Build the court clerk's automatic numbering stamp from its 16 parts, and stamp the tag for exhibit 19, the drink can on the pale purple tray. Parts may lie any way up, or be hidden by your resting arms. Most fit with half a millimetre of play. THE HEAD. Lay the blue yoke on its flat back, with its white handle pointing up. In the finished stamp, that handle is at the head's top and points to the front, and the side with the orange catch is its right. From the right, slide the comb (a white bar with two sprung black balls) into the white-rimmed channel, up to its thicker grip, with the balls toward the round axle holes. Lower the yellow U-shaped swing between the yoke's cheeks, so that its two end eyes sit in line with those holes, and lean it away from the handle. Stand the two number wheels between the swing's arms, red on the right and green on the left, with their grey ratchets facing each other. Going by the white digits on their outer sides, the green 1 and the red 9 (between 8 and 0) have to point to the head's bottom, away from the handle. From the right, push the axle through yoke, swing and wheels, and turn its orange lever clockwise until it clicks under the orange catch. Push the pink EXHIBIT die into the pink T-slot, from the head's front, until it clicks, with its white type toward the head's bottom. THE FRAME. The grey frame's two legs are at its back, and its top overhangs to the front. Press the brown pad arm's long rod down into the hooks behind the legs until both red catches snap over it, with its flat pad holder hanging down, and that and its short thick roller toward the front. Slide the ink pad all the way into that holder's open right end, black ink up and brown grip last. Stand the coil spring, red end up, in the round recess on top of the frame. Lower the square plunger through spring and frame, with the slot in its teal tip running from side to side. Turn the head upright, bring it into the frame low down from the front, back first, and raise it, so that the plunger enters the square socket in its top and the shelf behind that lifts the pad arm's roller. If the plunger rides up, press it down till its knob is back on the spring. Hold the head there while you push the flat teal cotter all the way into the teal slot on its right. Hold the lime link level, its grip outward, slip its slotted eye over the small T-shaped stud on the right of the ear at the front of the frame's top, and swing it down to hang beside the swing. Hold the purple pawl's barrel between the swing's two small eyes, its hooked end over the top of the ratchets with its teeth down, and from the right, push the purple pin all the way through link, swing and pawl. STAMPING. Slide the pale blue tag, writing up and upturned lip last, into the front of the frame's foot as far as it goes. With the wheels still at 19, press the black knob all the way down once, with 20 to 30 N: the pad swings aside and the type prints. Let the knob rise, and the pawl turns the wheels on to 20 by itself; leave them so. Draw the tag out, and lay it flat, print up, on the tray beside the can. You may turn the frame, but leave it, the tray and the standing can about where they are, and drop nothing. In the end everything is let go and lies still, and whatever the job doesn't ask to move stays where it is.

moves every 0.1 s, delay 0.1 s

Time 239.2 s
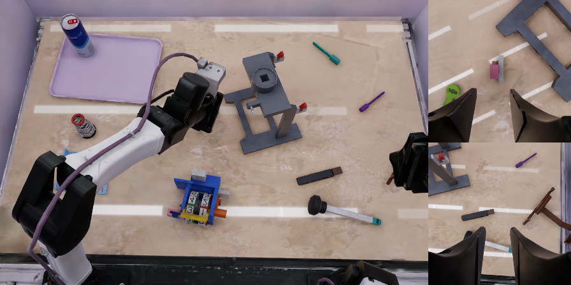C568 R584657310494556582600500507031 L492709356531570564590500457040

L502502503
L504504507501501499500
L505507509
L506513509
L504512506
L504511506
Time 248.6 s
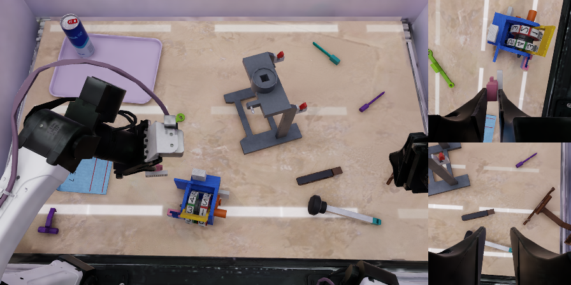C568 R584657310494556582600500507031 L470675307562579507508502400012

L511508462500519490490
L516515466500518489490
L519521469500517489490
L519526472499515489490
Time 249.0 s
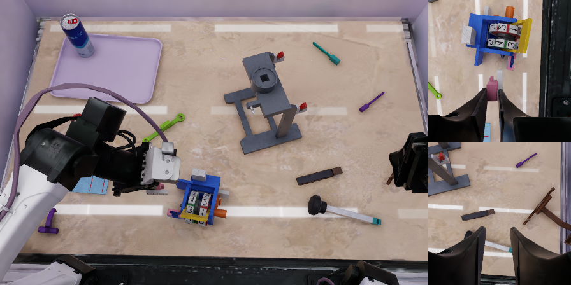C568 R584657310494556582600500507031 L471682298565576498496501400012

L516515481500511490490
L515510485500509490490
L514506487501508491490
L513509485500509492490
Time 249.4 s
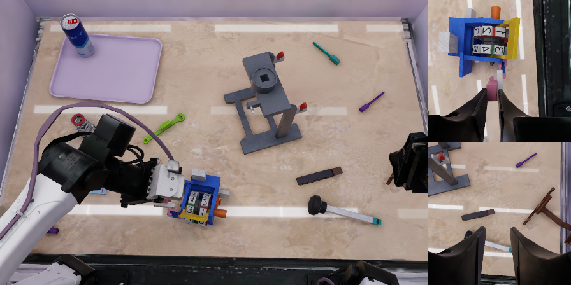C568 R584657310494556582600500507031 L473690295567574494490500400012

L511508484499508493490
L510505486499508493490
L509503487499507493490
L509503486499507493490
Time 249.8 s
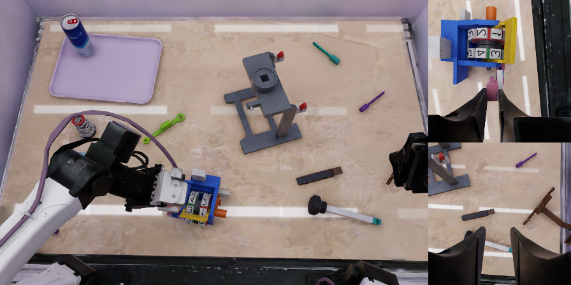C568 R584657310494556582600500507031 L474694294567574492488500401012

L509503485498507494490
L509503485498507494490
L508501486498507494490
L507499487498506494490
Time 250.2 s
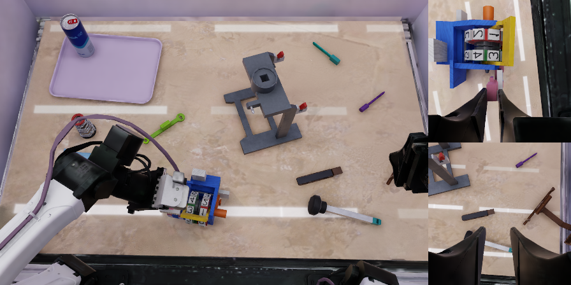C568 R584657310494556582600500507031 L475697293567573491487500401012

L507497487498506494490
L507496487498506494490
L507496487498506494490
L507496487498506494490
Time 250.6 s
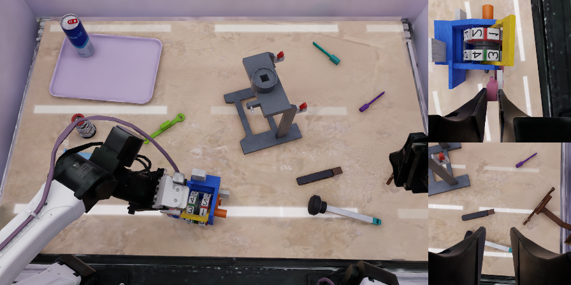C568 R584657310494556582600500507031 L475697293567573491486500401012

L507495488498506494490
L505495491498504495490
L504496493498503497490
L500498496
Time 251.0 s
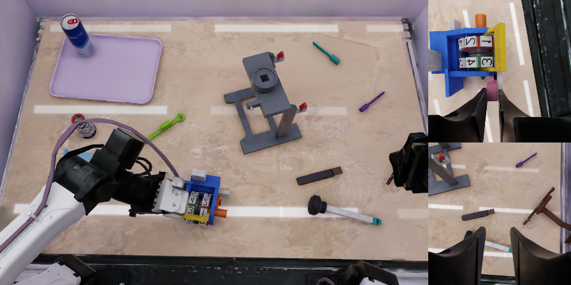C568 R584657310494556582600500507031 L477696291570570487482501402012

L500499497
L500499497
L500499497
hold
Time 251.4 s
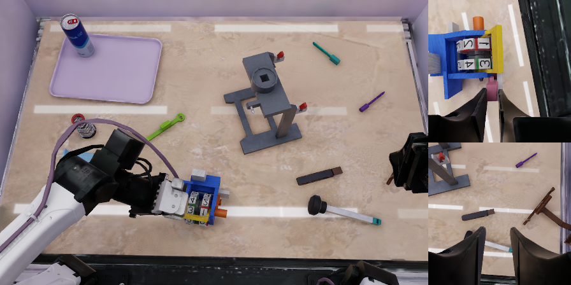C568 R584657310494556582600500507031 L477696290571569485480499402012

L497501502
L497501503
L498500503
L498500503
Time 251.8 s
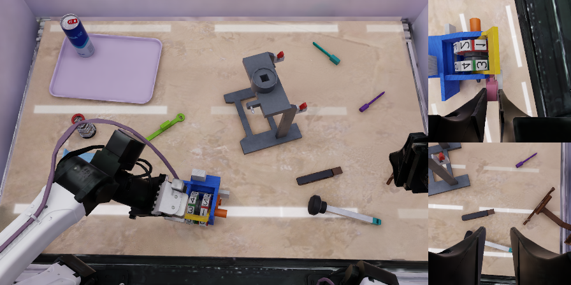C568 R584657310494556582600500507031 L477696289571569484480498402012

L498500504
L499502503501498501490
L499504503501497501490
L500504503501497501490
L499504503501497501490
L499506503
L499506502
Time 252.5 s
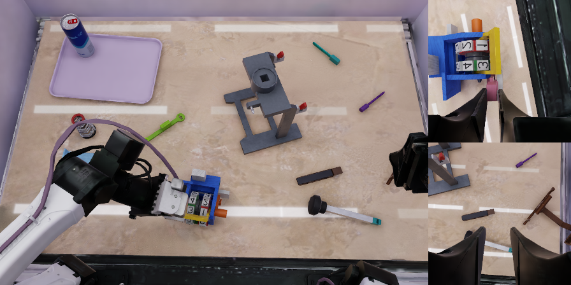C568 R584657310494556582600500507031 L477695289571569486481499402012

L499506502
L498506502
L499505501
L499503501
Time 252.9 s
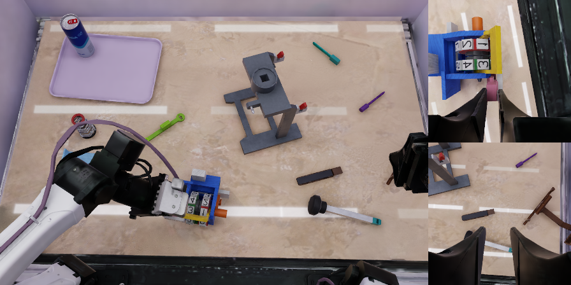C568 R584657310494556582600500507031 L477697290571569486482499402012

hold
hold
hold
hold
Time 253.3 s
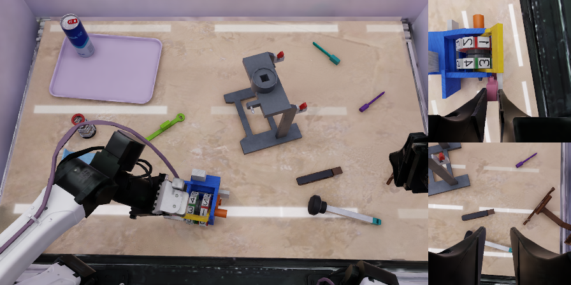C568 R584657310494556582600500507031 L477697290571570487483499401012

hold
L501504500
L501507501
L501508501
L501508501499500501490
L500508500498500502490
L500505499499500501490
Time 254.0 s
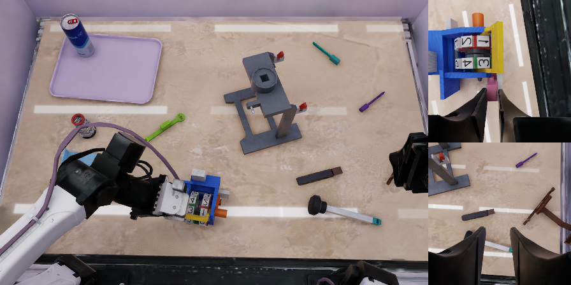C568 R584657310494556582600500507031 L477699290570570488483500401012

L500501499
hold
hold
hold
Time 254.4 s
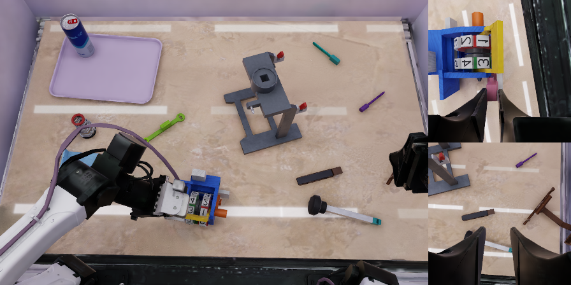C568 R584657310494556582600500507031 L477699290570570488483500401012

hold
L501506501
L502511503
L502511503
L502514502
L502514502
L502511502
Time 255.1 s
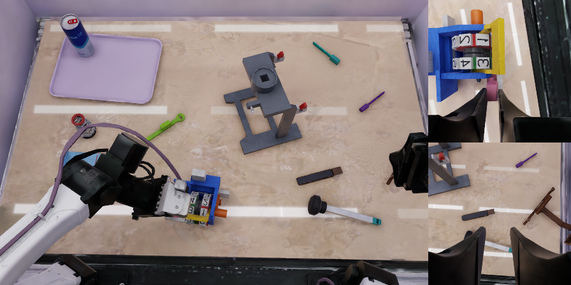C568 R584657310494556582600500507031 L477701290570570487483498401012

L501513501
L500512500500501500490
L500513499499501501490
L500511498
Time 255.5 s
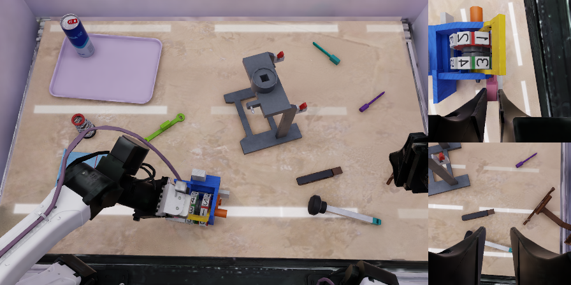C568 R584657310494556582600500507031 L477703290570570487484498401012

L500507499500501500490
L500505499
L500505499
L500505499
L500505499
L500505499
L500505499
L500505499
L500505499
L500505499
L500505499
L500505499
L500505499
L500505499
L500505499
L500503499
L500500500
L500500500500500500516
L500500500500500500516
L500500500500500500515
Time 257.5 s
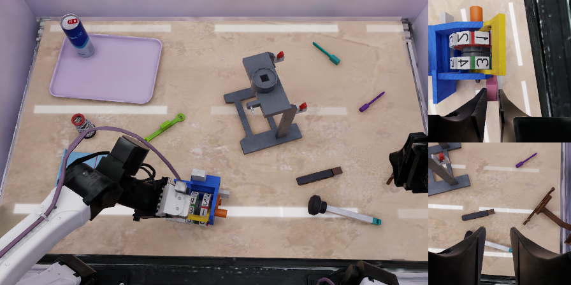C568 R584657310494556582600500507031 L477703290570570487484498401025

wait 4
L500496501
L501492502500500498500
L498489501500501498500
L494486500
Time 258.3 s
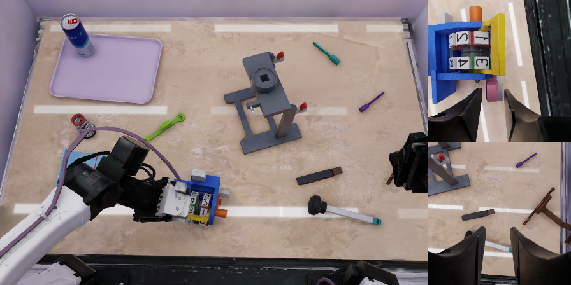C568 R584657310494556582600500507032 L477704290570570487484498401026

L491481500500502498500
L489475502501502496500
L491474503502502496500
L493478502502502496500
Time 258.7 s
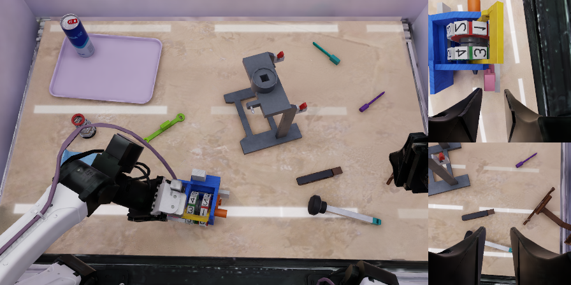C568 R584657310494556582600500507032 L473702290569571487485497401026

L494482500501502497500
L494483501501502497500
L494483503502501497500
L497483503502502497500
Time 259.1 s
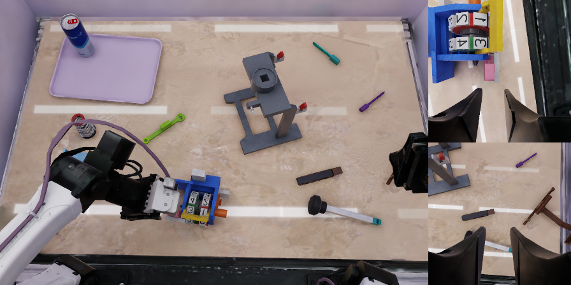C568 R584657310494556582600500507032 L470700290568572487485496401026

L499485502502502497500
L502485502502502496500
L502487502502502496500
L502487503502501496500
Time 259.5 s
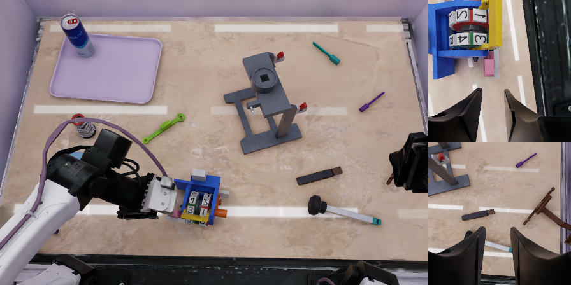C568 R584657310494556582600500507032 L469700290567573486485496401026

L503487503502501496500
L503488502502501496500
L503492500501501497500
L501495499
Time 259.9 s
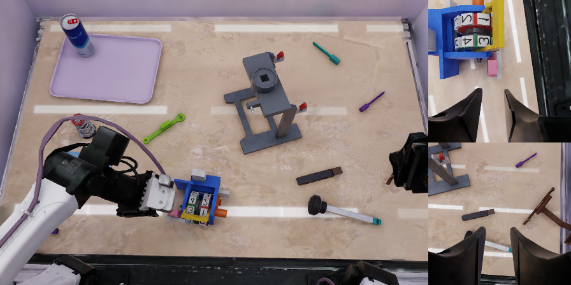C568 R584657310494556582600500507032 L470697291569571487484498401026

L501498499
hold
hold
hold
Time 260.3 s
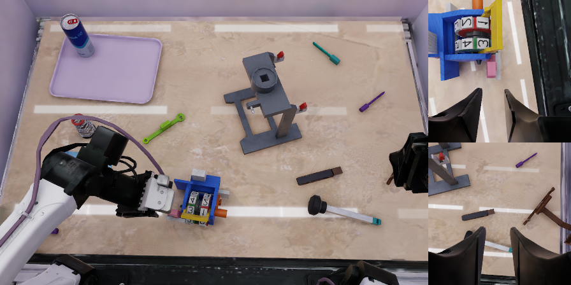C568 R584657310494556582600500507032 L470696291570570487483498401026

R502506500495498497505 L494500501499495501500
R503511499491496495505 L488500500498490502500
R505516499487494492500 L482501500497485503500
R506519498485492490500 L478504497495483505500
R509522500482490488505 L474503498494479505500
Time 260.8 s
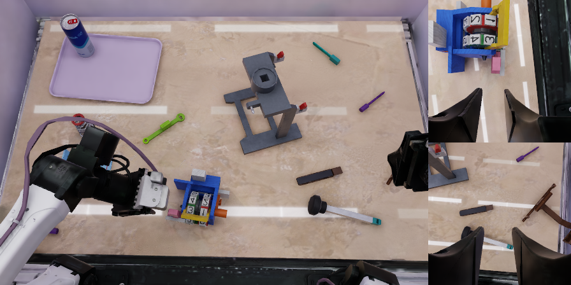C568 R585661310493564576599498511036 L467693293572569496493502400026

R512522502481489486505 L470503500493475504500
R514523505479488485508 L468494506495472503500
R515523505479487485505 L468487510498471502500
R512515501485490488500 L477492507497478503500
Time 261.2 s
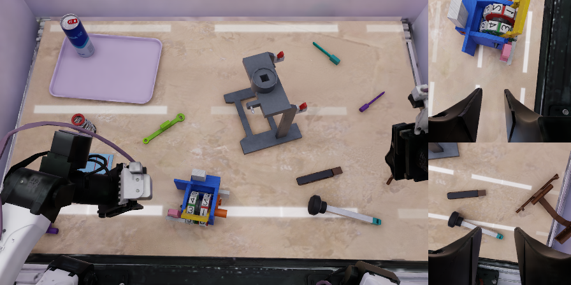C568 R588669314492579560597492523044 L459688295573568513516502401026

R513515500484490487506 L477491508497478502500
R513515500483489487505 L475490510498476502500
R514518504480487485508 L469487513498472502500
R516523505477487485505 L466484514500470501500
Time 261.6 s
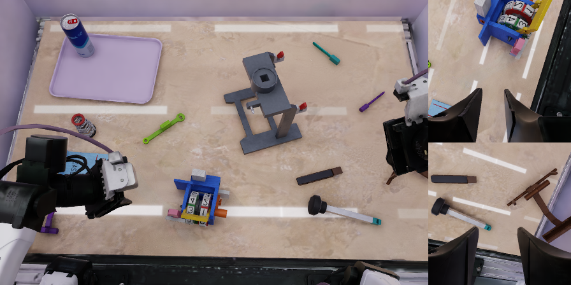C568 R591673317495588547593487534050 L453683297569566529537502407026

R517524503477486484509 L467483513499470501500
R518521502477486484506 L466486513499469501500
R518519502477486484508 L466483516500469500500
R518518502476486484505 L465480520503469500500
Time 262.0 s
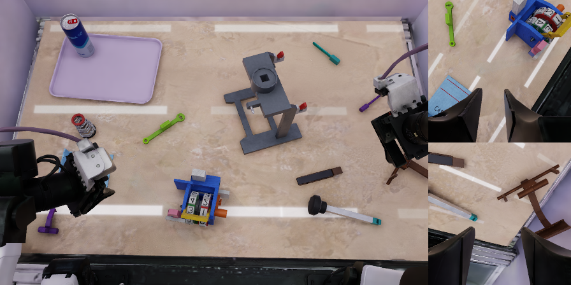C568 R595681320500596529588486546059 L446677300561564546557504418026

R518519502476486484508 L464478521503469499500
R518519501475486484505 L463478521503469499500
R519518500475486484508 L462478520503468499500
R519516501475485485505 L462478519503468499500
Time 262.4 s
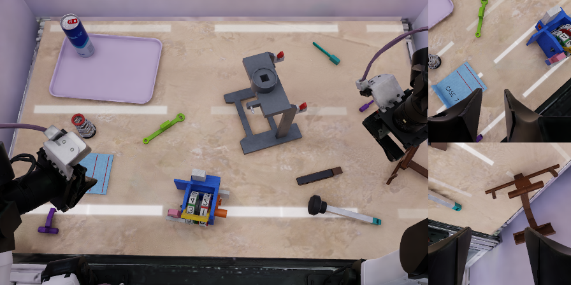C568 R600689325511599507578487561068 L436670304546561564579504439026

R519516501475485485508 L462479519502468499500
R519515501474485484505 L460480521502467498500
R519514501474485484508 L461480519502468498500
R519513500473485484505 L461480517502468498500
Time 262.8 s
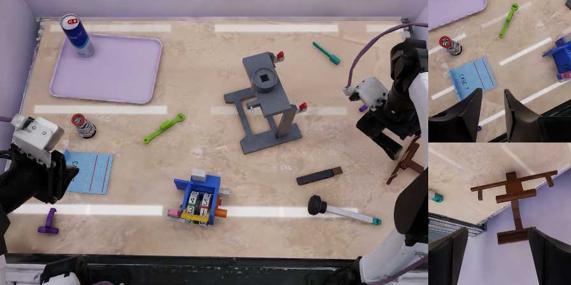C568 R604696329523597489569492572077 L428664307529559575592503462026

R518512502476487485508 L465480513502471498500
R517510502479489487506 L469483512502474499500
R515507501482490489500 L473486511501478499500
R511501498486492491500 L478491511501483500500
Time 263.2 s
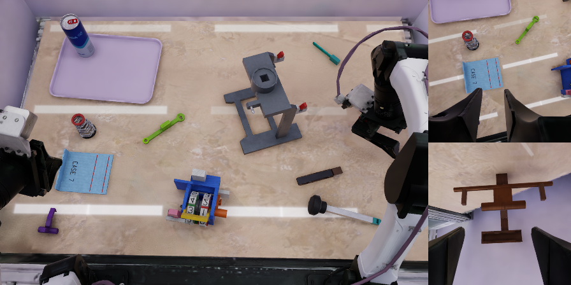C568 R608703333534591476562498579085 L422659308515558580598500481026

R510499493490495493500 L481493510501487501500
R508499490492497495500 L484497509501490501500
R508501489493498496500 L486497509501491502500
R509503489494498497500 L487497509502492502500
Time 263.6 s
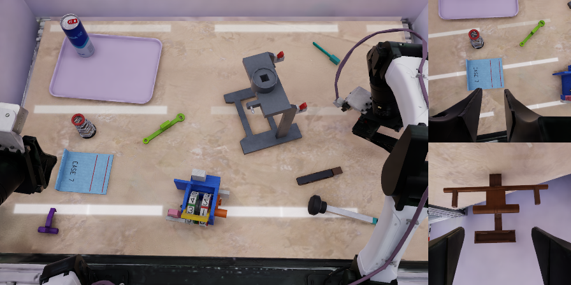C568 R610705334537589474560498580085 L420658308512558581599499487026

R509506488494499497500 L487497509502493502500
R509507488494499497500 L489496508502494502500
R511505488494500497500 L492497507502496502500
R511503488494500497500 L495498504
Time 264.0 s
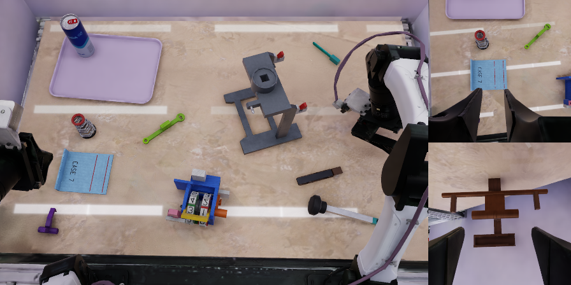C568 R610707334537589475560497580085 L418658310506558581600500492026

R509500488494499497500 L498498502
R507500487493499497500
R506499487493498497500
R506498487493498497500 L502501499
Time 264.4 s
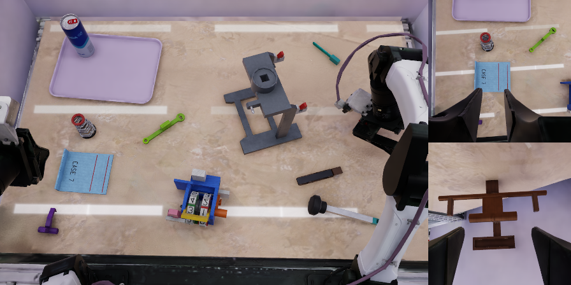C568 R611708334537590475561496579085 L416657311504557582600501494026

R506498487493498497500 L502501499
R505497489494499498500 L502501498
R504496491495499499500 L502501498
R502496493496500499500 L502501499
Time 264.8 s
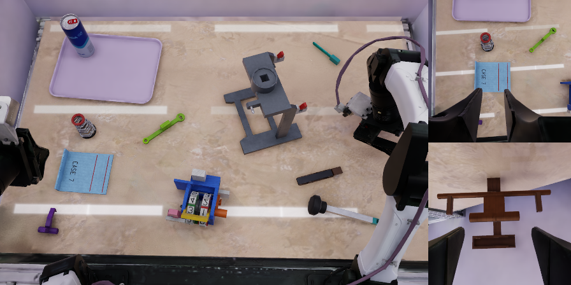C568 R612708332539588473560498580085 L416657311504557582600501494026

R501497495 L502502499
R499498497 L501502499
L501502499
L501502499
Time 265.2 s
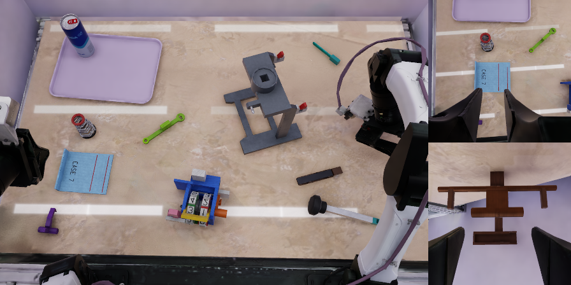C568 R613707331540587470560500580085 L416657311504557582600501494026

L501502499
R499501502 L501502499
R499501502 L501502499
R499501502 L501502499
L501502499
L501502499
L501502499
L501502500
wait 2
R503503502502500500500
R505506503504499500500
R506510502504499500500
R507513499
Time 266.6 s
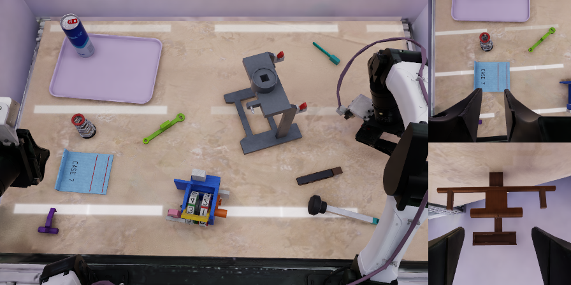C568 R613709331540587471560499580085 L417657311505557582600501494026

R508511496
R508509497
R507506498
R505504498501499500500
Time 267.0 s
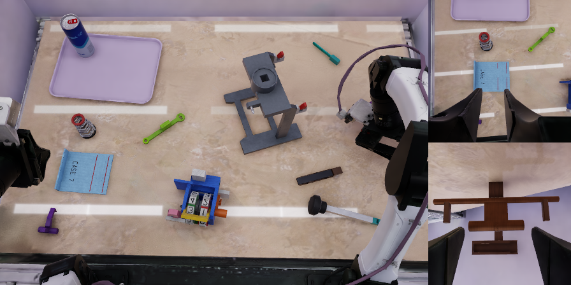C568 R615713330540587471560499580085 L417658311505557582600501493026

R505504496
R504505494499499500500
R504506492
R504503495
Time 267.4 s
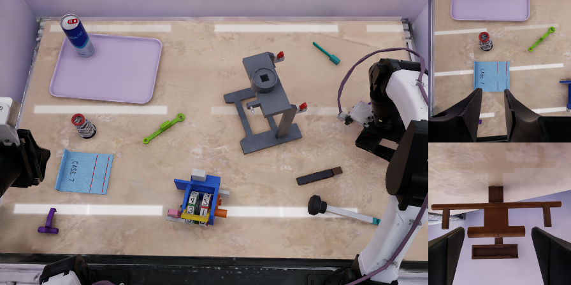C568 R615714329540587471560499580085 L417658311505557582600501493026

R504502496
R504500497
R504499497
R503499497
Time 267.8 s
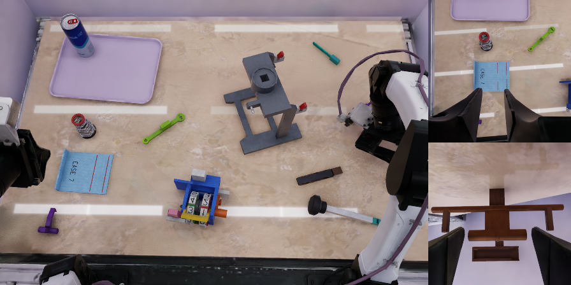C568 R615715329540587471560499580085 L417658311505557582600501493026

R503499497
R503498497
R502497499
R502495501
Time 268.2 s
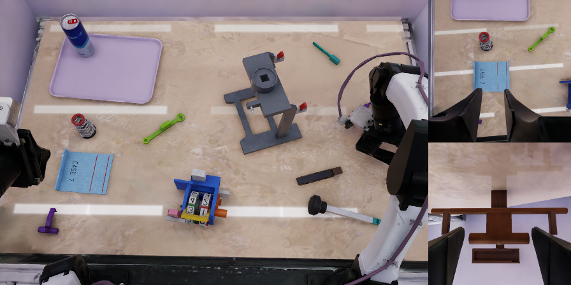C568 R616716328539587469560501580085 L417658311505557582600501493026

R501494502
R500495501
R500496501
hold
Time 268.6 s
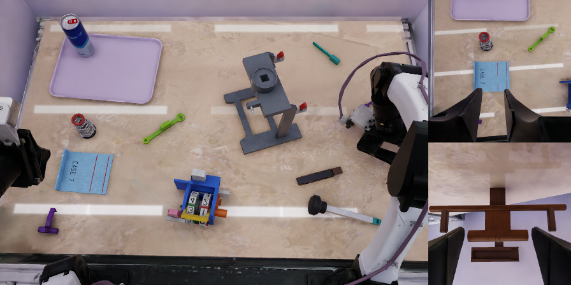C568 R616715328540587471559499580085 L417658311505557582600501493026

hold
R500501500499500500460
R499501500499500500460
R499501500499500500460
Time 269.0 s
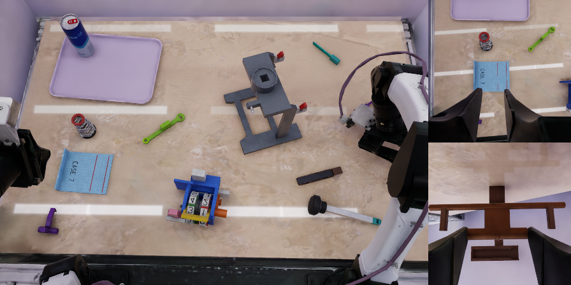C568 R616715328540587471559499580070 L417658311505557582600501493026

R500501500499500500460
R500501500499500500460
R500501500499500500460
R500497501
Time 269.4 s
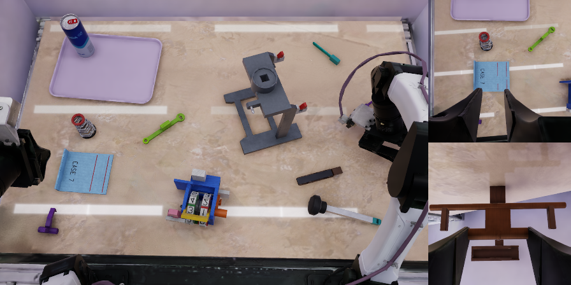C568 R616715329540587471559499580070 L417658311505557582600501493026

R500494502
R500489500
R499486497497500500490
R499482495497500501490
R499477495
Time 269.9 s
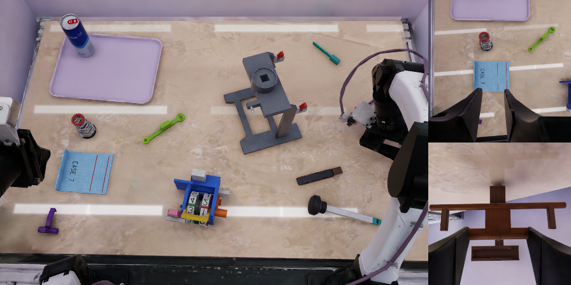C568 R616712329540587471559500580070 L417658311505557582600501493026

R499475497
R499474498500500500490
R499479498
R499484497
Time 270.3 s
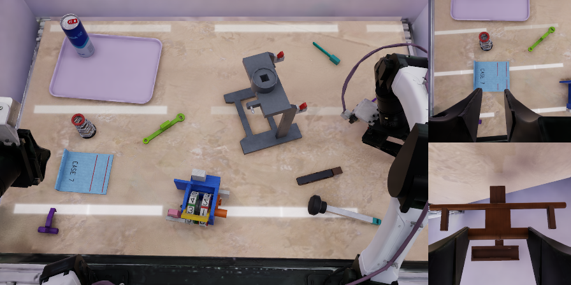C568 R616708329540587470559501580070 L417658311505557582600501493026

R499487497
R499487498
R500487498
R500487499
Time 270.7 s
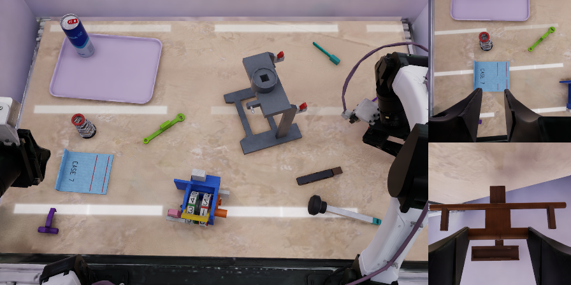C568 R616708329540586469559502580070 L417658311505557582600501493026

R500489499
R500492500
R500496500
hold
